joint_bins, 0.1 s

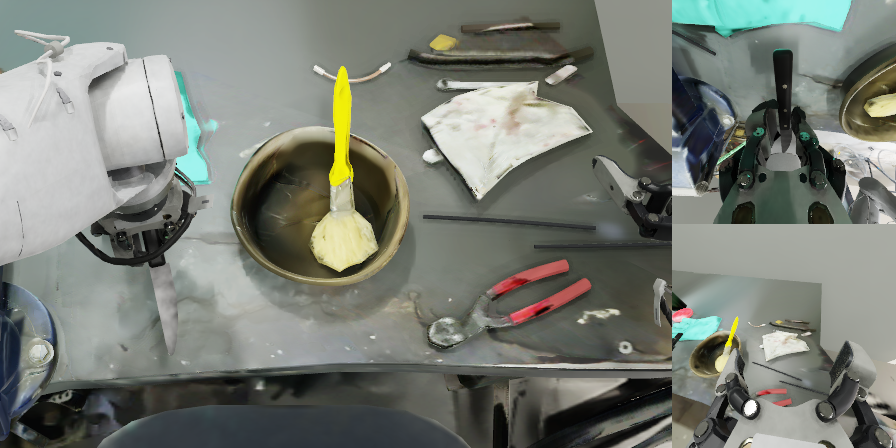R joints -81 -43 121 -130 -27 1 63, 459 -352 259, 94 24 -25, 25 -97 1, 120. L joints 127 87 -119 -86 -96 37 -44, 438 101 82, -1 1 -100, 24 -97 -1, 16. Camera 147 -7 875, 36 -9 -93, -4 -100 8

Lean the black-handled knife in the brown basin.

128 128 128 128 128 128 128 255 128 131 128 133 130 128 123 0
